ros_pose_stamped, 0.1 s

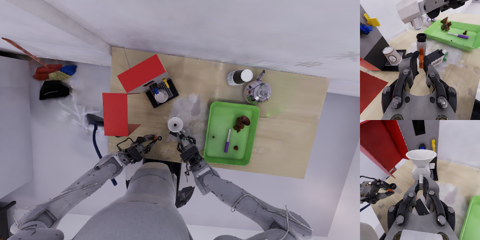R 253 -87 224, 77 60 -24, 57 -80 -18, 8. L 193 29 160, 60 -78 -17, -80 -59 -9, 8. Camera 435 -65 912, -18 -3 -98, 11 -99 1
right_pose: {position: {x: 0.2526, y: -0.0867, z: 0.2238}, orientation: {x: -0.764, y: -0.185, z: -0.563, w: 0.256}}
right_gripper: {position: 0.0083}
left_pose: {position: {x: 0.1934, y: 0.0289, z: 0.1597}, orientation: {x: 0.669, y: -0.368, z: 0.591, w: 0.259}}
left_gripper: {position: 0.0081}

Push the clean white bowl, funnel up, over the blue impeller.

right_pose: {position: {x: 0.2418, y: -0.0799, z: 0.2266}, orientation: {x: -0.738, y: -0.164, z: -0.594, w: 0.274}}
right_gripper: {position: 0.0000}
left_pose: {position: {x: 0.2175, y: -0.0089, z: 0.1315}, orientation: {x: 0.699, y: -0.326, z: 0.559, w: 0.305}}
left_gripper: {position: 0.0000}
